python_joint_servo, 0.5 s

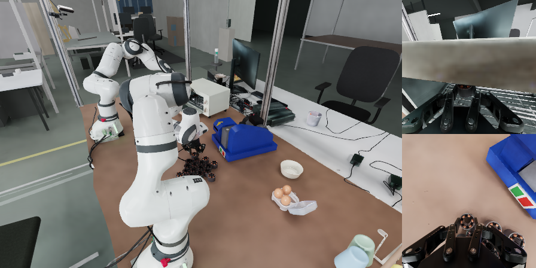R joints 77 28 -21 -128 33 169 -19, 363 -44 41, 19 21 -96, 74 -67 0, 43. L joints 35 44 -35 -118 160 123 -148, 734 598 87, 90 33 -30, 35 -94 0, 43. Camera -126 -927 853, 43 71 -55, 86 -52 0
right.servo_j([1.349, 0.494, -0.359, -2.226, 0.578, 2.945, -0.325])
right.gripper.move(0.043)
left.servo_j([0.618, 0.769, -0.612, -2.056, 2.786, 2.155, -2.575])
left.gripper.move(0.043)

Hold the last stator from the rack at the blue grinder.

right.servo_j([1.348, 0.487, -0.361, -2.235, 0.577, 2.948, -0.328])
right.gripper.move(0.058)
left.servo_j([0.624, 0.744, -0.621, -2.062, 2.772, 2.171, -2.570])
left.gripper.move(0.003)
